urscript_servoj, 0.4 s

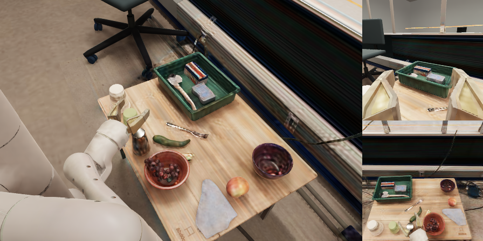R joints -45 71 91 143 -4 -70 -68, 381 64 240, 86 48 14, 49 -87 0, 107. Camera 168 -568 917, 35 55 -76, 85 -53 0
servoj([-0.7817, 1.2323, 1.5900, 2.4927, -0.0689, -1.2181, -1.1936])
rq_move(83)

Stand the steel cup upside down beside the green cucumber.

halt
